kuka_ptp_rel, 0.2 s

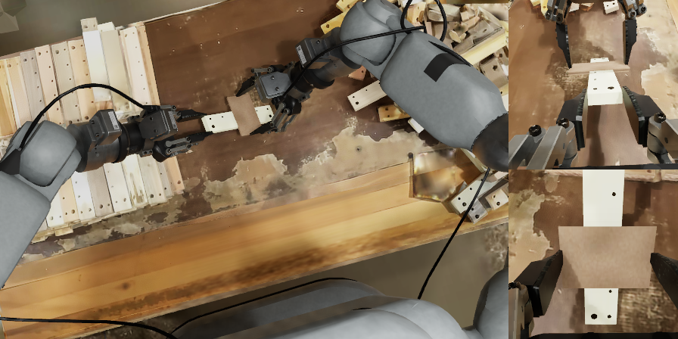R joints -33 58 -21 63 3 5 -62, 425 -60 53, -6 68 -73, 100 10 1, 75. L joints 31 -49 36 -78 -25 -1 42, 414 17 100, 8 -78 -62, -100 -10 0, 30. Camera 136 4 1257, 15 -4 -99, -26 -96 0

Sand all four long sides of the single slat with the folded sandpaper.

R: PTP_REL {A1 0.44, A2 0.33, A3 0.01, A4 -5.56, A5 0.01, A6 5.03, A7 -0.50}
R: GRIP(34.6)
L: GRIP(0.0)
